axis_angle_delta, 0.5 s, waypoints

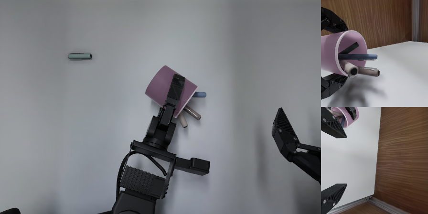R 378 -229 231, 82 11 -56, 14 -99 1, 108. L 445 3 73, 91 -28 -30, -24 22 -95, 88. Camera 301 14 702, 14 4 -99, 0 -100 -4

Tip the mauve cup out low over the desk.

left position: -0.8 -1.4 0.6; rotation: 0.93 -0.27 -0.24 17.5; gripper: 4.7
